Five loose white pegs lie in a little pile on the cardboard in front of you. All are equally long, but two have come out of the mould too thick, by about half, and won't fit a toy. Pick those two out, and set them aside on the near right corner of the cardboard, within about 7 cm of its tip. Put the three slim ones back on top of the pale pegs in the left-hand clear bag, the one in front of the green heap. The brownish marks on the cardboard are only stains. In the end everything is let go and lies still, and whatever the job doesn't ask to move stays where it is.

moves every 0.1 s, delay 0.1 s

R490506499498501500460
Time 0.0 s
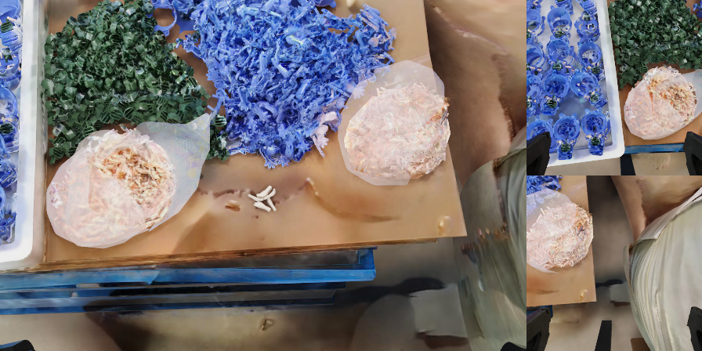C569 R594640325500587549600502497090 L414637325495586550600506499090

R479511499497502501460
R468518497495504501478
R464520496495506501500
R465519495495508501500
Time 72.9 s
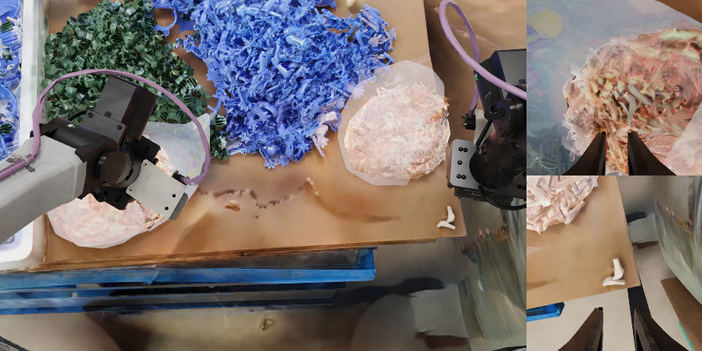C569 R575694318499600502598501479020 L451699331503594535448531420014

L482434478501503498500
L486464478497503500500
L492491481494503501500
L498513485492503503500
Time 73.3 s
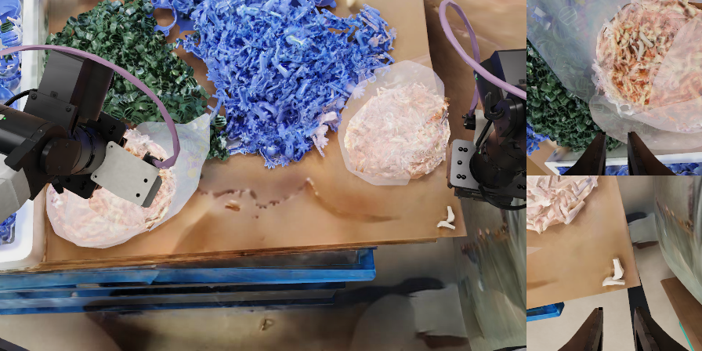C569 R575694318499600502598501479020 L446679328504591541450537422014

L500518489492503502500
L501519491493502502500
L500520491494502502500
L500517492495502502500
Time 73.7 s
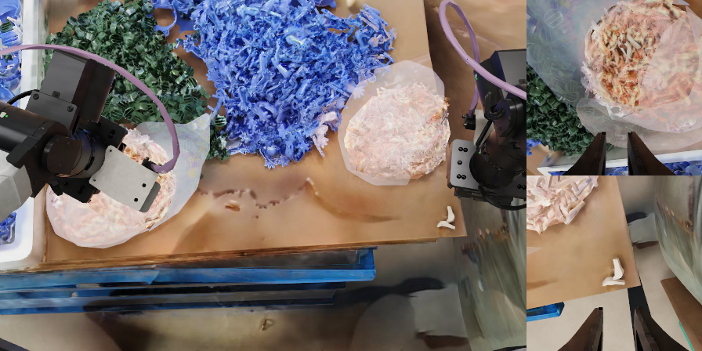C569 R575694318499600502598501479020 L446680327503593537450533420014

L500513493496502502500
L501510496497502501500
L501509496497502501500
L501509496497502501500
L501509496497502501500
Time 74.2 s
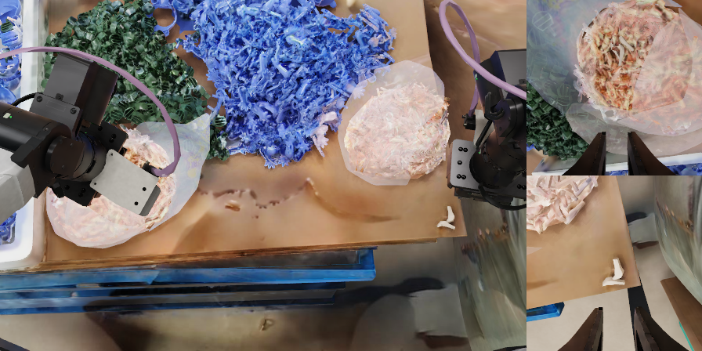C569 R575694318499600502598501479020 L445682326502594535449531420014

L501508496498502501500
L501508496498502501500
L501508496498502501500
L501508496498502501500
L501508496498502501500
L501507496
L501505498
L501503499
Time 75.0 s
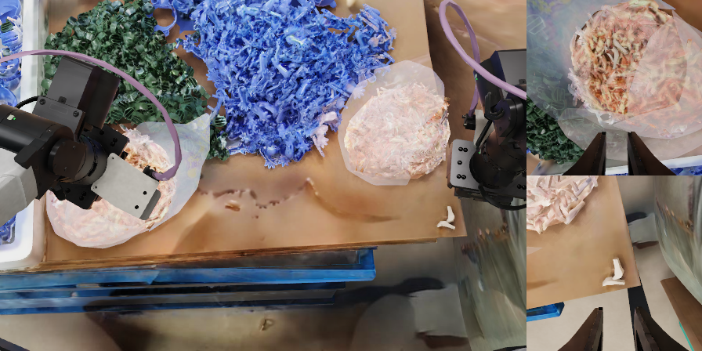C569 R575694318499600502598501479020 L445684325501594533449529419014

hold
hold
hold
hold
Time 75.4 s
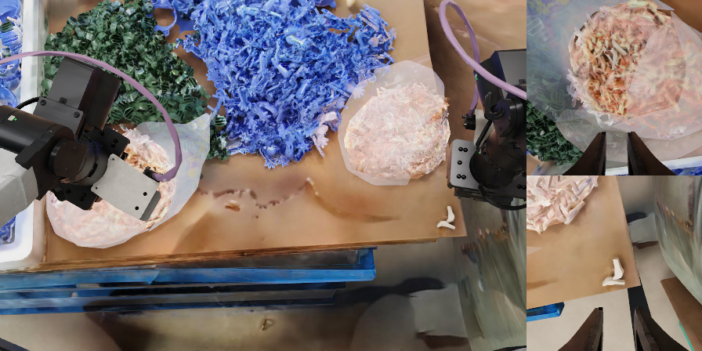C569 R575694318499600502598501479020 L445684324501594533449529419014

hold
hold
hold
hold
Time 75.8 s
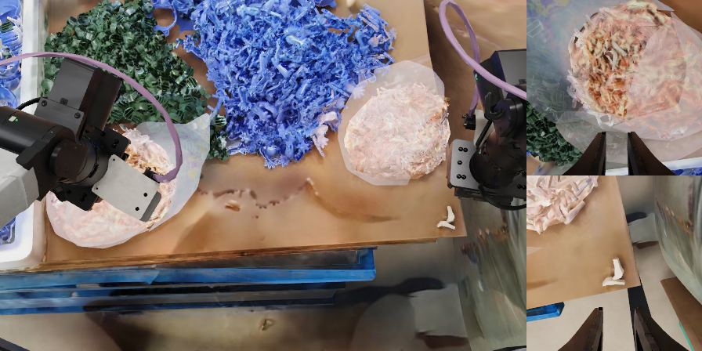C569 R575694318499600502598501479020 L445684324501594533448529420014

hold
hold
hold
hold
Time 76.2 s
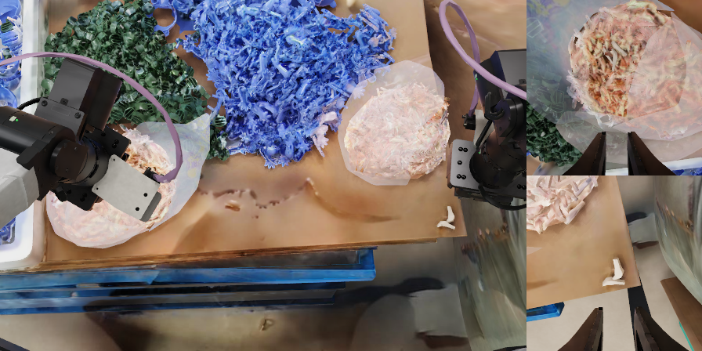C569 R575694318499600502598501479020 L445684324501594533448529420014

done
